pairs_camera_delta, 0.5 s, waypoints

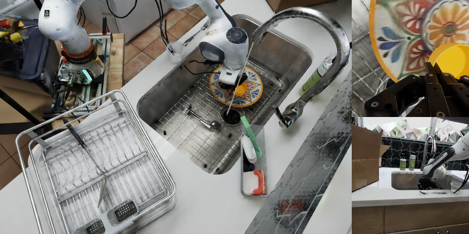R 266 -131 1057, 18 42 89, 94 -35 -3, 4. Camera 976, 0 -46 -89

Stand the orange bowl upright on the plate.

position x=+15 y=+0 z=+27 rotation rx=+0.9 ry=-1.4 rz=-0.3 grip=-4
